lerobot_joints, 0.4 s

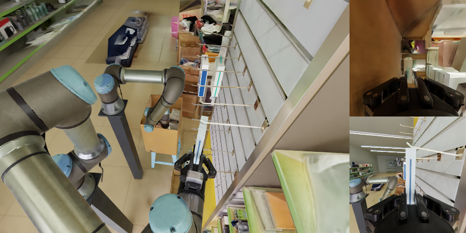R joints 52 -74 90 -33 -30 16, 538 -228 1482, 17 98 -13, 99 -17 0, 20. L joints 89 0 119 -209 -93 5, 334 391 712, 0 -4 -100, 9 100 -4, 19. Camera 477 -543 2009, -4 66 -75, 100 7 0
{"right_j1.pos": 52.2, "right_j2.pos": -73.7, "right_j3.pos": 89.9, "right_j4.pos": -33.4, "right_j5.pos": -29.6, "right_j6.pos": 15.8, "right_grip.pos": 22, "left_j1.pos": 89.1, "left_j2.pos": -0.4, "left_j3.pos": 119.4, "left_j4.pos": -209.4, "left_j5.pos": -93.1, "left_j6.pos": 4.8, "left_grip.pos": 22}

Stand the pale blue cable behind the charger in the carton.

{"right_j1.pos": 50.7, "right_j2.pos": -76.5, "right_j3.pos": 92.6, "right_j4.pos": -32.6, "right_j5.pos": -31.1, "right_j6.pos": 14.9, "right_grip.pos": 0, "left_j1.pos": 90.8, "left_j2.pos": -3.0, "left_j3.pos": 122.5, "left_j4.pos": -209.7, "left_j5.pos": -92.6, "left_j6.pos": 6.4, "left_grip.pos": 41}
